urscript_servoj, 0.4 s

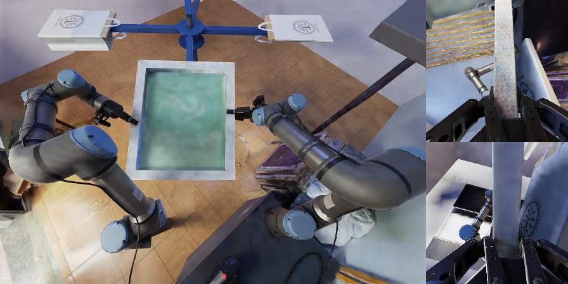R joints -73 -104 -102 -147 203 262, 508 -114 1003, 9 99 5, 25 2 -97, 37. L joints -63 -122 -71 -160 59 -83, 474 324 990, -53 -84 -11, 23 -2 -97, 36. Camera 70 2 1654, 40 -4 -91, -5 -100 2
servoj([-1.2702, -1.8090, -1.7776, -2.5692, 3.5421, 4.5685]) # right
rq_move(149) # right
servoj([-1.1063, -2.1257, -1.2461, -2.7886, 1.0344, -1.4408]) # left
rq_move(149) # left

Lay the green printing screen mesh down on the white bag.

servoj([-1.2902, -1.8838, -1.7162, -2.5796, 3.5182, 4.6449]) # right
rq_move(254) # right
servoj([-1.1171, -2.1993, -1.1969, -2.8283, 1.0112, -1.4910]) # left
rq_move(254) # left
